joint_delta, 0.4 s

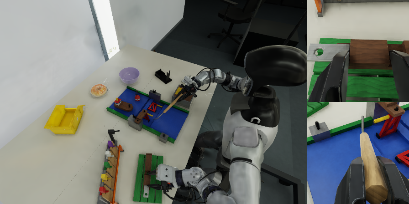R joints -19 -46 4 -32 37 43 38, 277 -62 123, 43 82 -38, 89 -46 1, 12. L joints 18 99 -41 -40 -82 -45 51, 222 310 71, 81 36 -47, 42 -91 2, 34. Camera 143 435 701, 31 -56 -77, -88 -48 0

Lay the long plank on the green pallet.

R501501501500499500500488 L452433499555496564482466
